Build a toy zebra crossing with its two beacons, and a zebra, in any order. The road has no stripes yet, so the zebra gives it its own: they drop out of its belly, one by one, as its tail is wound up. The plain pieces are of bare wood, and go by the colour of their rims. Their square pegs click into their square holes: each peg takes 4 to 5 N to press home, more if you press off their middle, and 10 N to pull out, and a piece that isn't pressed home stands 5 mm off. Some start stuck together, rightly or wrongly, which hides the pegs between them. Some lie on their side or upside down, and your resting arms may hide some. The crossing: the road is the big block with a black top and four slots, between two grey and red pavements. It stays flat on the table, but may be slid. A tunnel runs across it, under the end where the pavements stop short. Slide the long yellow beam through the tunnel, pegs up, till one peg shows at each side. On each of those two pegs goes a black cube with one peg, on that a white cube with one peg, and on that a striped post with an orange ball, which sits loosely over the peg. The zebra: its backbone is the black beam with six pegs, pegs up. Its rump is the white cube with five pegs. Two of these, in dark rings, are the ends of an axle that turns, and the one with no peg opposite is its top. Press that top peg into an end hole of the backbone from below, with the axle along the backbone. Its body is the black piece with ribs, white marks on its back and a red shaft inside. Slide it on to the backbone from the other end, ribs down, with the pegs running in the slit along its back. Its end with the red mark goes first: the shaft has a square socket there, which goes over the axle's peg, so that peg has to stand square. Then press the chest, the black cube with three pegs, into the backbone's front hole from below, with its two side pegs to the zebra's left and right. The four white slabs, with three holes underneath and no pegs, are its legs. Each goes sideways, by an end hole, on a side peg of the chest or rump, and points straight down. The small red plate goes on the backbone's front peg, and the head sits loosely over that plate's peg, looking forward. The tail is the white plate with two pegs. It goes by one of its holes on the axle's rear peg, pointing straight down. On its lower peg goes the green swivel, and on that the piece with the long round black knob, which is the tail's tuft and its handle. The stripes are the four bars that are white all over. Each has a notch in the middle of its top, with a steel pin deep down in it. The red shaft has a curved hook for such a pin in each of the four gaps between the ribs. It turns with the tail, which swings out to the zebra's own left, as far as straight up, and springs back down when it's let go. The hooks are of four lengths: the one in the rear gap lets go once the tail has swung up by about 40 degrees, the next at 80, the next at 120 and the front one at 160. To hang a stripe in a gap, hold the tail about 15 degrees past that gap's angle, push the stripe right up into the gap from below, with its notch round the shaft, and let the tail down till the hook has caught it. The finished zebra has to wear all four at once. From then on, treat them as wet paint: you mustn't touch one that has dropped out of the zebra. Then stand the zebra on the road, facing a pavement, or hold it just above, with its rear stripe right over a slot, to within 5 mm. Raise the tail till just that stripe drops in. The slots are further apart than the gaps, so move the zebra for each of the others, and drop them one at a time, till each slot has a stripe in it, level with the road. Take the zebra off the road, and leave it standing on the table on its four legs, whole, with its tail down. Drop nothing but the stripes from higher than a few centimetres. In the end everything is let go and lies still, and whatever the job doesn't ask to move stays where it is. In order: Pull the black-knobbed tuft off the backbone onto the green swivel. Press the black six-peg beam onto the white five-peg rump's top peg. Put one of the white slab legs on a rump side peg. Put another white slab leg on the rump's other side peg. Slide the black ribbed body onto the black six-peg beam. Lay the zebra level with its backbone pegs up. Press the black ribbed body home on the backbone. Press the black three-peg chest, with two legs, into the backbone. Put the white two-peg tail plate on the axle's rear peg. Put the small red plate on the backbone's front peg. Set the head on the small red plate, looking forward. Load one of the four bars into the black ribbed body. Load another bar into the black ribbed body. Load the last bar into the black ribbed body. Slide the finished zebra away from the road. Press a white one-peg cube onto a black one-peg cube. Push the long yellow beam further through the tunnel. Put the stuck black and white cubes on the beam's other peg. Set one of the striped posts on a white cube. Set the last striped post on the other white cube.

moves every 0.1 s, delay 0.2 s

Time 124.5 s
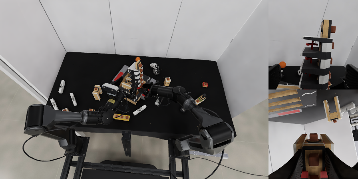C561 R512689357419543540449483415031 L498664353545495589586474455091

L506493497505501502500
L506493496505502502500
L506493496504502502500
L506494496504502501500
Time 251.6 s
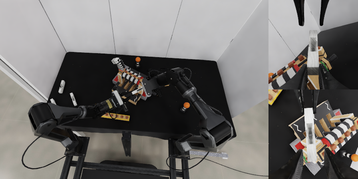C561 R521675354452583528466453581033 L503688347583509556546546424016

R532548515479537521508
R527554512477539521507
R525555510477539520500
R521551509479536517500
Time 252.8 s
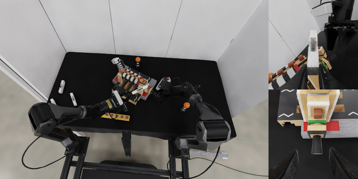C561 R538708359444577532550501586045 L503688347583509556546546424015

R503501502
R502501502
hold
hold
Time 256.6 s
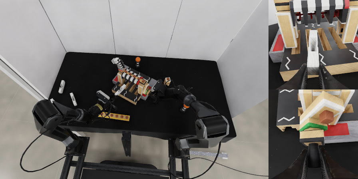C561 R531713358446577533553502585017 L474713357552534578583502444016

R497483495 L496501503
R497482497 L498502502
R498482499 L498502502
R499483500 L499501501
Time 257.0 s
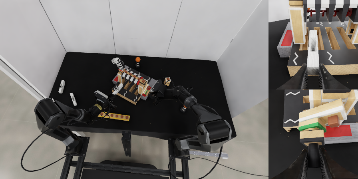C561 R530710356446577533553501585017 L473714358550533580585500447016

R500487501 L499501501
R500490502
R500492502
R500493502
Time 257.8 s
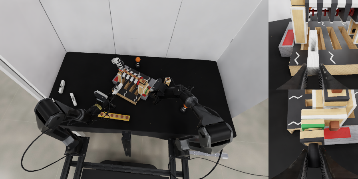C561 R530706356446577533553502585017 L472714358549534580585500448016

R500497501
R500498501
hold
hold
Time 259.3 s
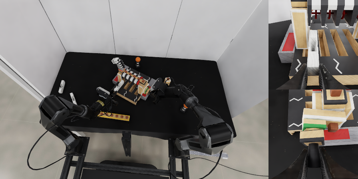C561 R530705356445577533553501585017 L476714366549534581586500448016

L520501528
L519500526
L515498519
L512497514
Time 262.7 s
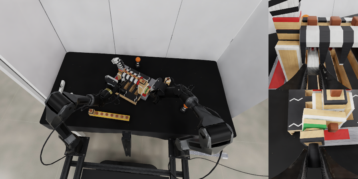C561 R530705356445577533553501585017 L485708380551534579584499446016

R503491504 L500498501
R504491505
R505491506
R505492506
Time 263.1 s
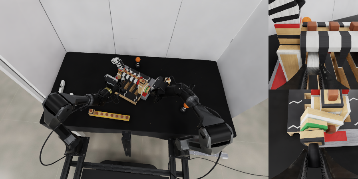C561 R530702357445577533552501585017 L485707380550534579585499447016

R506494507
R507497508
R508499510
R508499510
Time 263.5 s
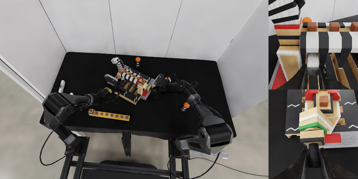C561 R532699359445576533552501585017 L485707380550534580585499447016

R507500510
R506500509
R505501506
R504502505
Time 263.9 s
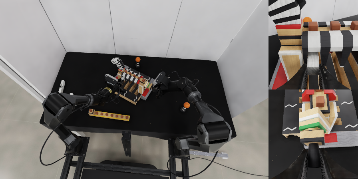C561 R533699362444577532552501586017 L485707380550534580585499447016

R503502503
R502502503
R502502503
R502502503
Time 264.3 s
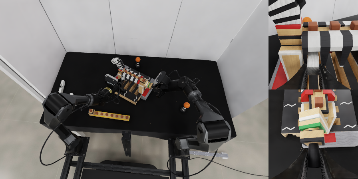C561 R534699362445577532551501586017 L485707380550534580585499447016

R502502503
R502501502
R501501502
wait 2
R502500504
R504500506
R505500508
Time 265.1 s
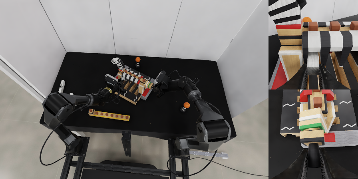C561 R534699363445577532552502586017 L485707380550534580585499447016

R505500509
R503501506
R501501502
hold
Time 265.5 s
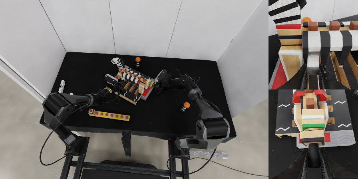C561 R536699366445577533553501585017 L485707380550534580585499447016

hold
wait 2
L500498500500499501490
L500496500
L500494500500498500490
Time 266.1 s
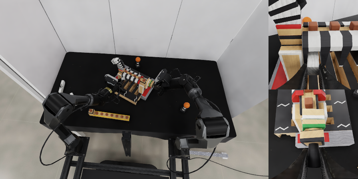C561 R536699366445577533552501585017 L485707380550534580585499447016

L501492500500497499490
L501491500501496499490
L501491500501496499490
L501493500
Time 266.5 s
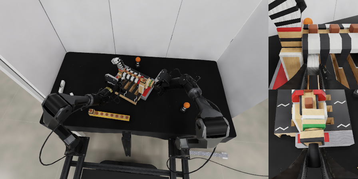C561 R536699366445577533552501585017 L486705380548534581586499449016

L501495500
L501495500
L501495500
L501496500
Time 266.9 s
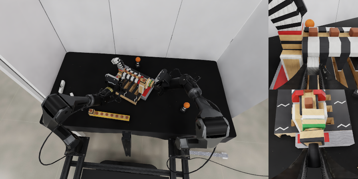C561 R536699366445577533552501585017 L486704380546535582587499451016

L501495501
L501496501
L501496500
L501496500
L500496501
L500497501
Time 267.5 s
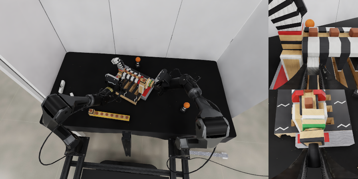C561 R536699366445577533552501585017 L486704380546535582588499452016

L500497501
L500497501
L500497501
L500497501
L500498501
L500498501
L500498501
L500498500
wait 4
R499500499
R499500497
R497500493
R495501490
R493503487
R493504486
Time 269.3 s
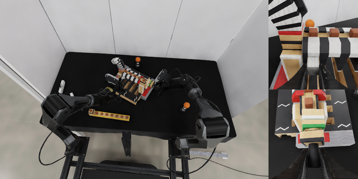C561 R535699365445577533553502585017 L486704380546535582587499452016

R494506487
R495507489
R497506493
R498504495
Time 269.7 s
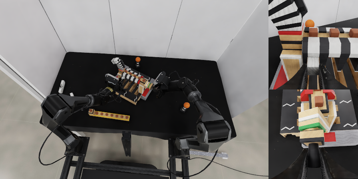C561 R533700361445577533552502585017 L486704380546535582588499452016

R499503498
R500502499
hold
hold
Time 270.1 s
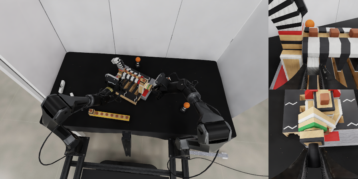C561 R533701360445577532552502585017 L486704380546535582588499452016

hold
hold
hold
hold
hold
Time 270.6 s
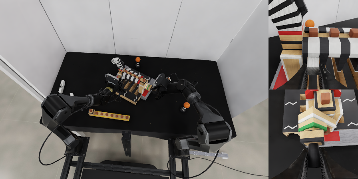C561 R533701360445577533552502585017 L486704380546535582588499452016

hold
L500500500500500500514
L500500500500500500509
L500500500500500500507
L501511498496501502500
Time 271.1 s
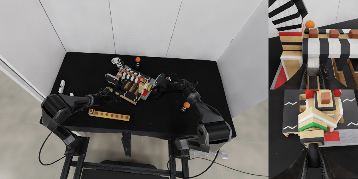C561 R533701360445577533552501585017 L486700381546530584588499452025

L501516497494501503500
L501515497495501503500
L500513497496501503500
L500510498497500502500
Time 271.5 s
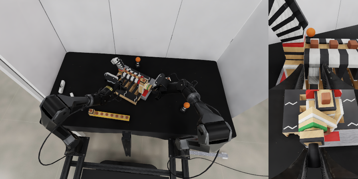C561 R533701360445577533552501585017 L486700381546530583588499452025

L498508495
L496505492
L492504486
L489501483
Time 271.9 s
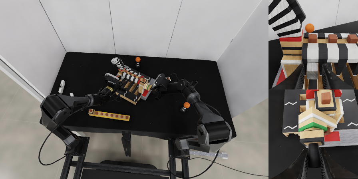C561 R533701360445577533552501585017 L486702380546533582587499451025

L489497484
L491494488
L494493493
L496493497
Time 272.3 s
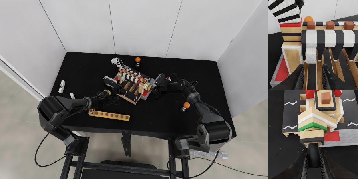C561 R533701360445577533552501585017 L483704375546536581587499451025

L496493499
L497493500
L497493500
L497493500
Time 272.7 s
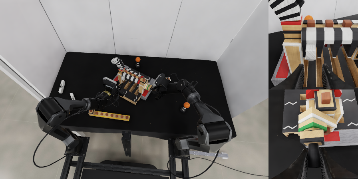C561 R533701360445577533552501585017 L483704374546536581587499451025

L497494500
L498497500
hold
hold
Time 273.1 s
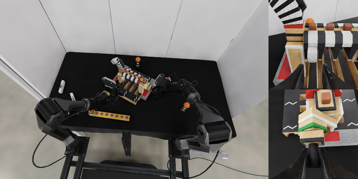C561 R533701360445577533552501585017 L482703374546534582588499452025

hold
L492494500
L484487500499500501500
L462485501497499504500
L445487501495498509500
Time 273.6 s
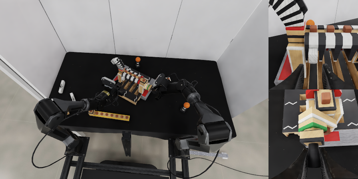C561 R533701360445577533552501585017 L480700374545532583588499453025

L429501503493494513500
L421514505491491516500
L416525506490488516509
L414529506490486516509
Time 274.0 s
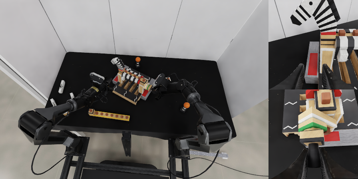C561 R533701360445577533552501585017 L459696376536539585591506459025

L413531503490484513511
L412531501491483511507
L413532495490483507509
L414534491489484504507
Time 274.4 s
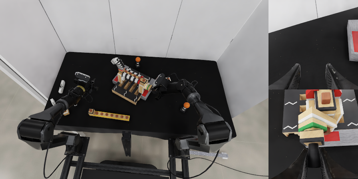C561 R533701360445577533552501585017 L430703378514550586595518475039

L418534483490486498500
L420535477490487493500
L428534467491488488500
L434532460492490485500
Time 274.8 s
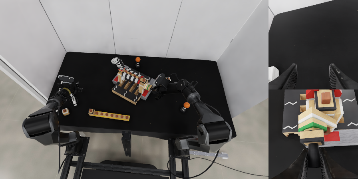C561 R533701360445577533552501585017 L401713374497558582598518491045

L450524463494493487500
L464518468496496489500
L480511481498498494500
L490507490499500496500
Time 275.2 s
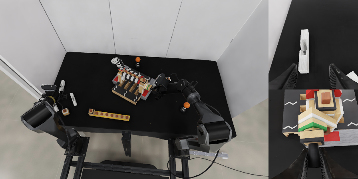C561 R533701360445577533552501585017 L383721362497563577600503501045

L495504496
L496503499
L496504499
L496504499
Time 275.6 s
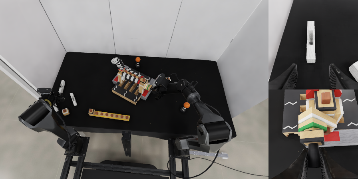C561 R533701360445577533552501585017 L381721360499563578600501501045

L496504499
L497503500
L498502500
hold
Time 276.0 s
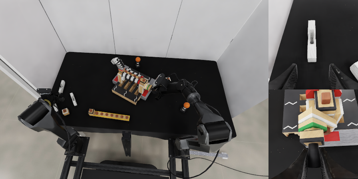C561 R533701360445577533552501585017 L380722360499563577600500501045

hold
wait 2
L499505506500499500500
L499509513500498500500
L498513519
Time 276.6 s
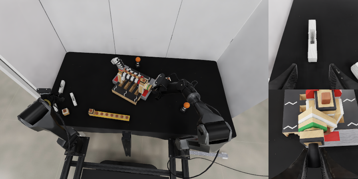C561 R533701360445577533552501585017 L380723360500564577600499501045

L497515521
L497512517
L497508512
L498504507
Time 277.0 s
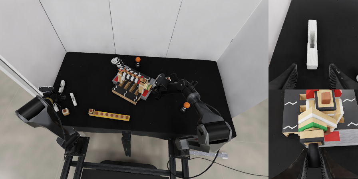C561 R533701360445577533552501585017 L380727366499564577600498503045

L499502504
L499501502
hold
L499500501500500502460
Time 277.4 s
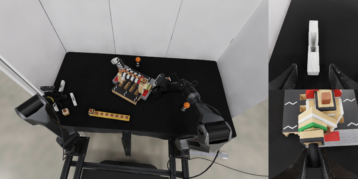C561 R533701360445577533552501585017 L380728367499564577600498503045

L499500501500500502460
L500500500500500501469
L500500500500500500485
L500500500500500500485
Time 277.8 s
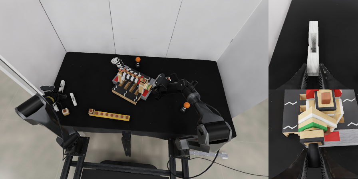C561 R533701360445577533552501585017 L379728368498564577600500503016

L501500500500500500485
hold
hold
hold
hold
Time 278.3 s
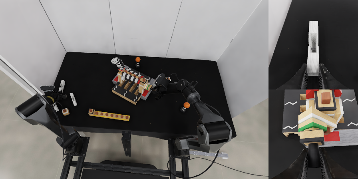C561 R533701360445577533552501585017 L379728368498564577600500503016

L500495499
L500490499
L507477500501500501490
L513465500504500501490
L528457507509500503490
L541456511512500503490
L551462516514500503490
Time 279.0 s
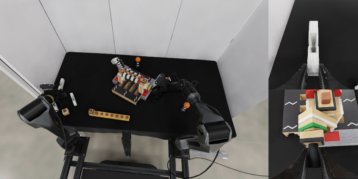C561 R533701360445577533552501585017 L383719369497561579600501503016

L552466519515500502490
L552473517513500501490
L552478513510501500490
L554485505506502499490
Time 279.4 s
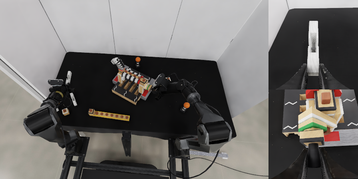C561 R533701360445577533552501585017 L401709375497549587600504501016

L556490500504503499490
L559496493500506498490
L560499489498508498490
L563503482495511498490
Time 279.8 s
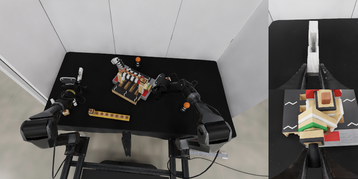C561 R533701360445577533552501585017 L421706376503545589600503495015

L567506477494513498490
L570509470492515499490
L572511466491517500490
L573511464491519502490
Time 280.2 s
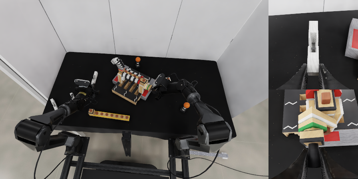C561 R533701360445577533552501585017 L445708369517551584598500480015

L575509464492520503490
L569507475494517503490
L560506484496513504490
L540502499499506502490
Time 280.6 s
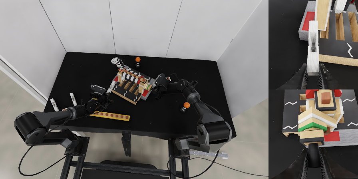C561 R533701360445577533552501585017 L469713356535561571590499457015

L525498508
L514497515
L510496518
L511496525
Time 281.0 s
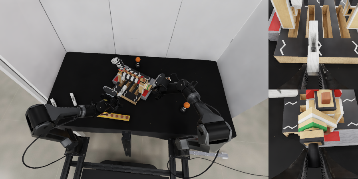C561 R533701360445577533552501585017 L481714356538564567587499451015

L513496530
L516496534
L518497535
L518497535
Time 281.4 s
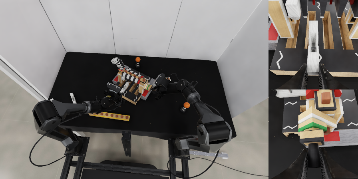C561 R533701360445577533552501585017 L485715363537563568588500453015

L517497533
L514496526
L510495521
L506494514
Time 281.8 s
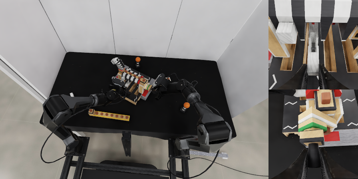C561 R533701360445577533552501585017 L491715373537563568588500452015

L503494509
L501495506
L500496504
L500496504
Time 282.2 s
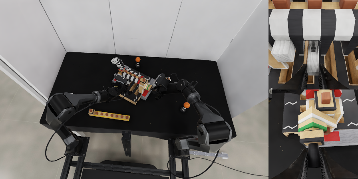C561 R533701360445577533552501585017 L492714376537563568588500452015

L500496504
L500496503
L500497502
L500498502
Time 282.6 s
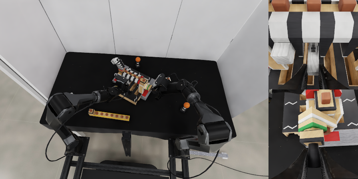C561 R533701360445577533552501585017 L492713377537563568588500452015

hold
hold
hold
hold
